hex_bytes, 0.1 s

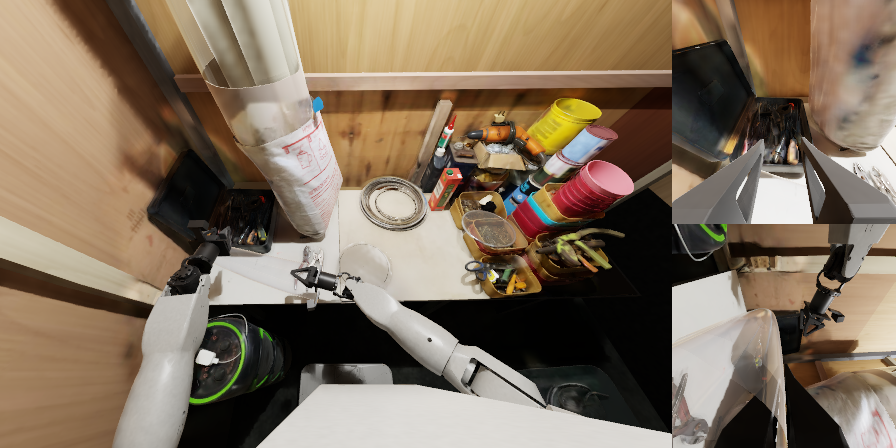R -143 703 276, -97 -7 23, 7 -100 -1, 5. L -384 604 386, -3 31 95, 100 0 3, 44. Base. Head 0 56. Camera 872, 0 83 56, 100 0 0

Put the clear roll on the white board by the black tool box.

8428338847DC810800FFF800800800800800800814800800800800800
